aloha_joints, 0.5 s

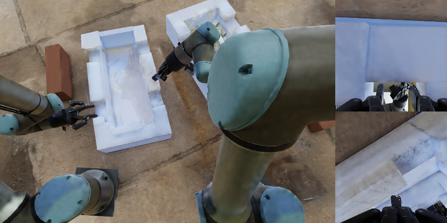R joints 97 -60 114 -139 -50 -68, 473 89 175, -17 63 -75, -93 15 34, 0. L joints 125 -42 125 -99 -162 165, 326 365 119, 32 -94 -9, 95 32 0, 41. Camera 75 0 925, 31 3 -95, 5 -100 -2
[2.188, -0.737, 2.173, -1.729, -2.831, 2.882, 0.47, 1.699, -1.044, 1.996, -2.421, -0.869, -1.190, 0.00]

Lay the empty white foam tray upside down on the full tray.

[2.123, -0.730, 2.232, -1.873, -2.892, 2.792, 0.93, 1.699, -1.044, 1.996, -2.421, -0.869, -1.190, 0.00]
